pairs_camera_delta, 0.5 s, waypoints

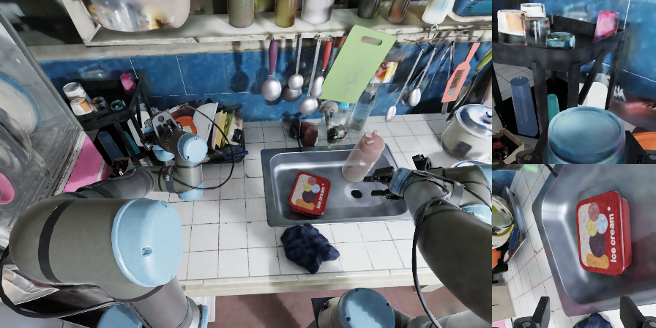R 428 78 895, -66 13 74, 58 71 39, 65. L -328 -116 925, -61 -27 75, 72 -57 39, 66. Camera 934, -2 -63 -77

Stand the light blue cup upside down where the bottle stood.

R: rotation rx=+0.1 ry=+0.0 rz=+0.0 grip=-1 | L: position x=-4 y=+110 z=+115 rotation rx=-0.2 ry=+0.0 rz=+0.0 grip=-41
